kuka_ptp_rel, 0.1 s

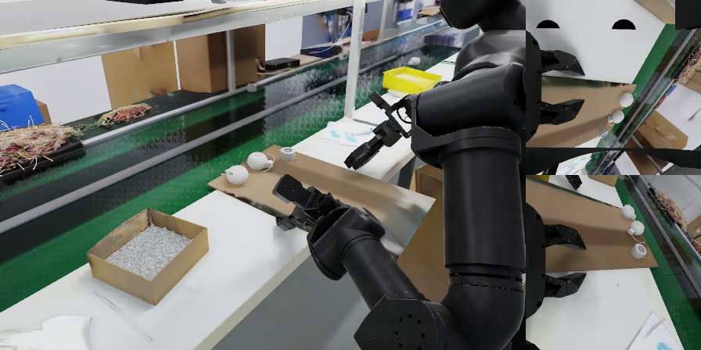R joints 16 -20 -24 -128 -92 76 -36, 373 -219 32, 53 40 -75, 0 -88 -47, 55. L joints 26 42 -15 -133 74 15 31, 382 123 35, 74 -36 -57, 1 -84 54, 55. Camera -88 802 610, 55 -67 -49, -78 -63 0

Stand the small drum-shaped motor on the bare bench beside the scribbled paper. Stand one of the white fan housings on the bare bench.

R: PTP_REL {A1 -1.08, A2 -3.65, A3 1.66, A4 0.76, A5 -5.86, A6 -3.30, A7 -4.23}
R: GRIP(54.1)
L: PTP_REL {A1 -2.60, A2 0.28, A3 0.45, A4 -1.00, A5 2.47, A6 2.14, A7 3.13}
L: GRIP(54.5)
